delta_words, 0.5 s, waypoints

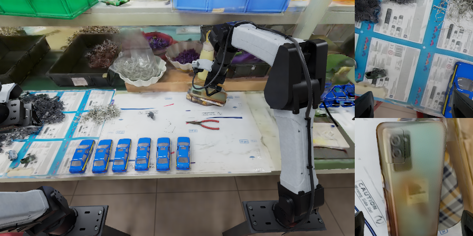R 145 449 553, -14 98 16, 31 -11 94, 91. L -455 389 293, -9 94 33, 96 0 29, 73. Camera 549, 0 77 64, 100 0 0

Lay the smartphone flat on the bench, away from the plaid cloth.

R right 1 down 49 away 4 tipnear 1 open 1 L tipaway 0 open 1
